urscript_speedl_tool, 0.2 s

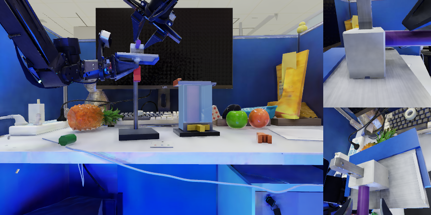R -57 -173 529, -51 52 69, 81 57 16, 28. L -80 -112 562, 97 -11 21, 21 -1 -98, 17. Camera 99, 0 2 100, 100 1 0

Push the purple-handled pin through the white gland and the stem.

speedl(in_tool([-0.007, 0.006, -0.103, -0.02, -0.03, 0.00]), a=5) # right
rq_move(173) # right
speedl(in_tool([0.000, 0.000, 0.000, 0.00, 0.00, 0.00]), a=5) # left
rq_move(250) # left
